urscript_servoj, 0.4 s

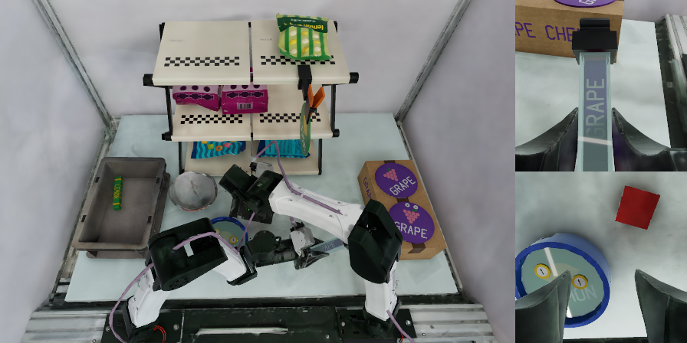R joints 53 112 93 -53 20 61, 281 24 106, 46 5 -89, -15 -98 -13, 63. L joints -65 119 45 73 15 -1, 180 -176 92, 18 -98 -1, -98 -18 3, 28. Camera -129 18 925, 56 -2 -83, -2 -100 1
servoj([0.9275, 1.9465, 1.6250, -0.9256, 0.3445, 1.0599]) # right
rq_move(65) # right
servoj([-1.1372, 2.0848, 0.7921, 1.2782, 0.2705, -0.0251]) # left
rq_move(170) # left

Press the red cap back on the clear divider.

servoj([0.8844, 2.0446, 1.6877, -1.0418, 0.3707, 1.1682]) # right
rq_move(62) # right
rq_move(255) # left
